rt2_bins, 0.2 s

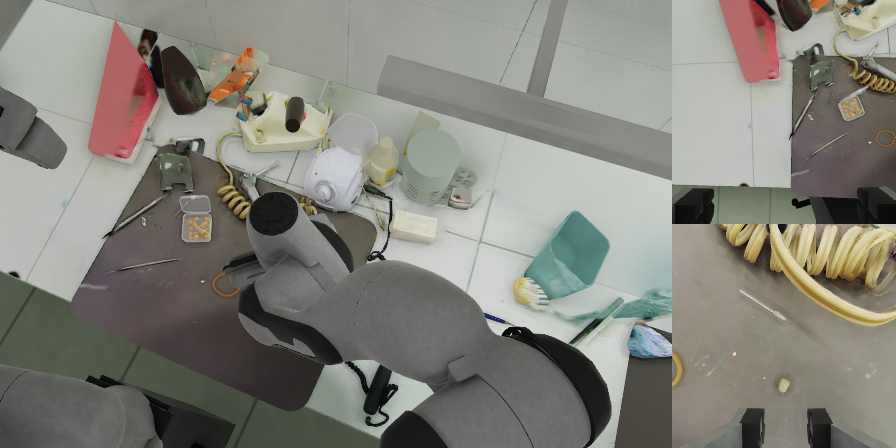R 369 172 58, 2 2 -100, 68 -73 0, 24. L 308 553 337, 4 0 -100, 4 -100 0, 78. Camera 112 -33 1105, 33 14 -93, 39 -92 0

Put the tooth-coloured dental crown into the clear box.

0 128 128 124 127 129 124 172 128 128 128 128 128 128 0
